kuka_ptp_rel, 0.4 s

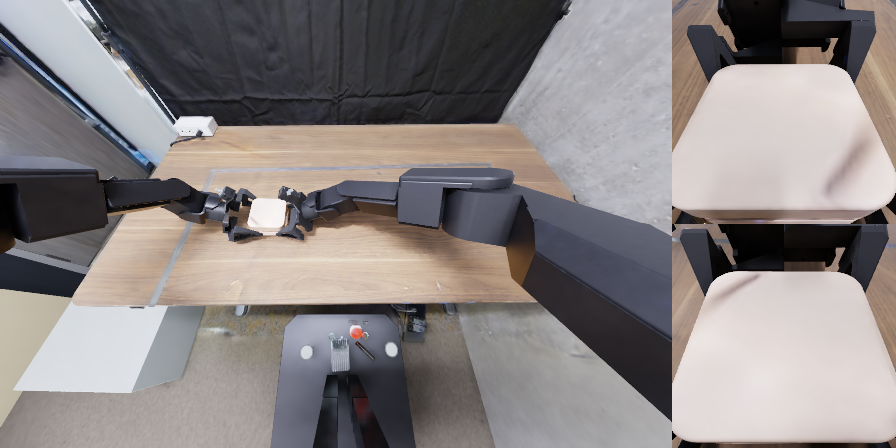R joints -56 4 96 -59 -50 26 0, 513 190 22, -3 89 -46, 100 3 0, 97. L joints 65 -50 -112 65 28 -43 44, 511 250 29, 3 -89 -45, -100 -3 -1, 96. Torso joints 15. Base. Camera 220 26 507, 50 0 -87, 0 -100 0

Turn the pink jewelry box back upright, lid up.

R: PTP_REL {A1 0.00, A2 -0.15, A3 0.01, A4 0.74, A5 -0.03, A6 -0.02, A7 0.04}
R: GRIP(100.0)
L: PTP_REL {A1 -0.09, A2 -0.11, A3 0.08, A4 -0.16, A5 0.03, A6 -0.27, A7 -0.02}
L: GRIP(99.8)
